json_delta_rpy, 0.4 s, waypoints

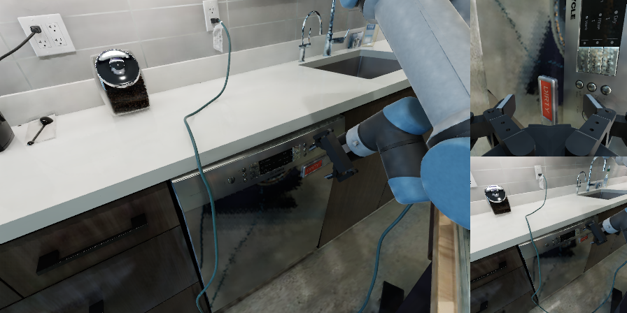R 389 -144 -127, 60 -28 -75, 68 -30 66, 85. Camera 236 441 285, 53 -65 -55, -81 -59 -9

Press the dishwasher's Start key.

{"arm": {"position": {"x": -9.9, "y": -21.6, "z": 0.1}, "rotation": {"roll": 0.5, "pitch": 0.4, "yaw": 0.6}}}
